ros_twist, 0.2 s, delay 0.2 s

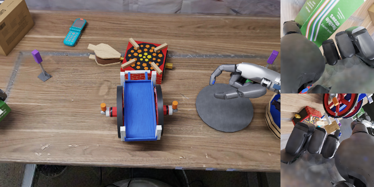R 433 -195 230, -18 83 -53, -98 -19 5, 31, tips -54 -140 239, -50 -179 238, -21 -141 139, -5 -146 136, 10 -155 126. L 427 479 118, 9 15 -98, 88 -47 1, 68, tips -54 125 231, -56 208 230, -19 147 133, 3 148 132, 18 156 121. Camera -6 14 848, 56 0 -83, 1 -100 1

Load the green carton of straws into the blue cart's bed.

right_twist: {linear: {x: 0.000, y: 0.000, z: 0.000}, angular: {x: 0.00, y: 0.00, z: 0.00}}
right_gripper: {position: 0.033}
right_thumb: {thumb_x: 0.000, thumb_y: 0.000, thumb_z: 0.000}
right_index: {index_x: 0.000, index_y: 0.000, index_z: 0.000}
right_middle: {middle_x: 0.000, middle_y: 0.000, middle_z: 0.000}
right_ring: {ring_x: 0.000, ring_y: 0.000, ring_z: 0.000}
right_little: {little_x: 0.000, little_y: 0.000, little_z: 0.000}
left_twist: {linear: {x: -0.007, y: -0.046, z: 0.046}, angular: {x: 0.01, y: 0.00, z: -0.11}}
left_gripper: {position: 0.026}
left_thumb: {thumb_x: 0.000, thumb_y: 0.000, thumb_z: 0.000}
left_index: {index_x: 0.000, index_y: 0.000, index_z: 0.000}
left_middle: {middle_x: 0.000, middle_y: 0.000, middle_z: 0.000}
left_ring: {ring_x: 0.000, ring_y: 0.000, ring_z: 0.000}
left_little: {little_x: 0.000, little_y: 0.000, little_z: 0.000}
